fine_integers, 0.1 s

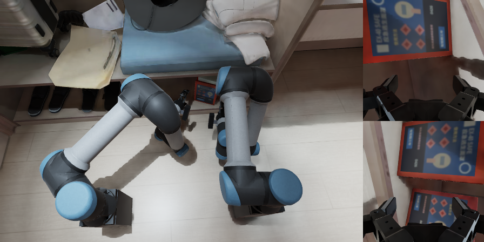R 525 -263 116, 90 -10 -42, 41 -5 91, 85. L 608 -66 112, 77 -48 -43, -36 23 -90, 85. Camera -108 -2 1175, 46 -2 -89, -6 -100 -1
52481,-26287,11614,15931,14124,9104,8473,60841,-6593,11236,-11080,19987,-12650,8485

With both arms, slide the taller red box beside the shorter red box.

done
